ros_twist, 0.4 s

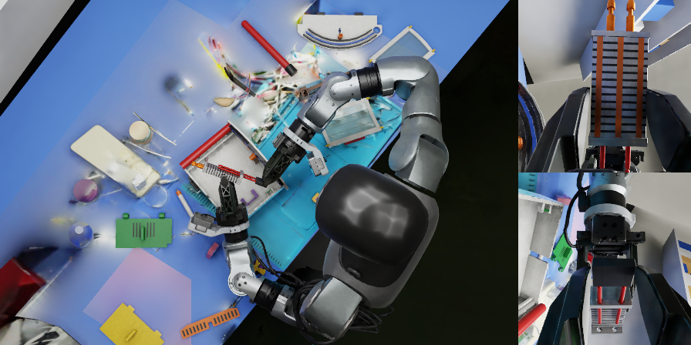R 216 -3 152, 9 95 -31, -25 32 91, 29. L 285 40 155, 63 -66 41, -25 32 91, 38. Camera 130 154 1206, 10 -15 -98, -84 -55 0

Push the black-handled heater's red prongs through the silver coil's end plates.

right_twist: {linear: {x: 0.013, y: 0.002, z: 0.003}, angular: {x: 0.00, y: 0.00, z: 0.00}}
right_gripper: {position: 0.000}
left_twist: {linear: {x: 0.000, y: 0.000, z: 0.000}, angular: {x: 0.00, y: 0.00, z: 0.00}}
left_gripper: {position: 0.000}
